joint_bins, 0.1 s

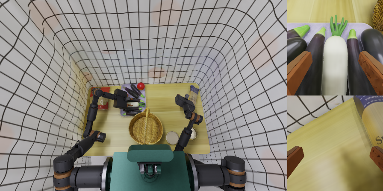R joints 127 -116 -75 -107 -25 76 8, 527 -297 87, 73 -13 -67, -40 -88 -26, 71. L joints -130 -95 104 -86 132 -95 -119, 494 122 79, 1 -74 -67, -100 -2 0, 49. Camera 68 19 1155, 41 0 -91, -1 -100 -1

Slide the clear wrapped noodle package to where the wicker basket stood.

132 128 131 132 116 126 124 255 128 128 128 128 128 128 128 172
